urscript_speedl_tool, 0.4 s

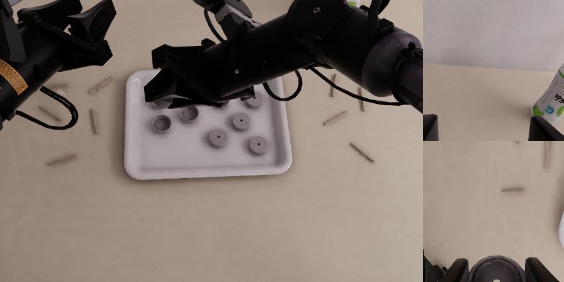R -45 511 301, -77 64 1, 63 75 20, 29. L -135 454 383, 49 20 85, 85 -34 -40, 51. Camera 696, 2 91 42, 100 -3 0

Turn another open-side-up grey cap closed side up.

speedl(in_tool([0.009, -0.092, -0.061, 0.33, -0.01, 0.58]), a=5) # right
rq_move(208) # right
speedl(in_tool([0.023, 0.071, -0.083, -0.33, 0.27, -0.15]), a=5) # left
rq_move(122) # left
